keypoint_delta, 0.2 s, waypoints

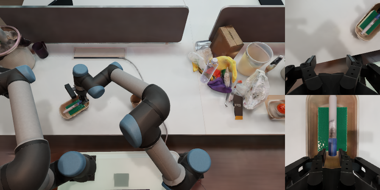R -377 1148 521, -20 97 -15, -59 0 81, 28. L -648 926 436, 0 100 0, 98 0 -20, 64. Camera 1206, 0 90 44, 100 0 0

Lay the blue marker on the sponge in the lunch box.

R504471500497500504502500497 L500500500496500501504500499
